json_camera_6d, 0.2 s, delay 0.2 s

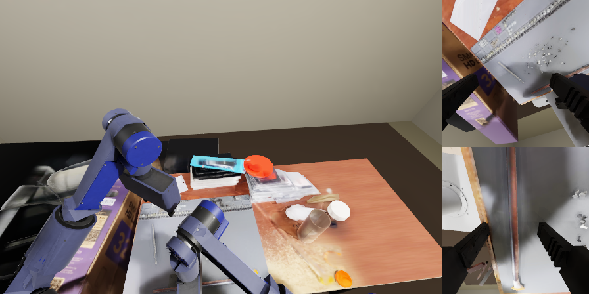R -70 368 511, -2 70 71, -8 -71 70, 56. L -171 159 524, -1 70 72, 88 34 -32, 82. Base. Camera 654, 1 -70 -72
{"right": {"position": [-0.070, 0.368, 0.511], "rotation": [-0.997, 0.044, -0.070, -0.081, -0.710, 0.699], "gripper": 0.056}, "left": {"position": [-0.171, 0.159, 0.524], "rotation": [0.466, -0.631, 0.620, 0.885, 0.340, -0.319], "gripper": 0.082}, "base": [0.000, 0.000, 0.000]}

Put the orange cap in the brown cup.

{"right": {"position": [0.030, 0.351, 0.516], "rotation": [-0.984, -0.152, 0.096, 0.174, -0.672, 0.719], "gripper": 0.056}, "left": {"position": [-0.172, 0.159, 0.524], "rotation": [0.466, -0.631, 0.620, 0.885, 0.340, -0.319], "gripper": 0.082}, "base": [0.000, 0.000, 0.002]}
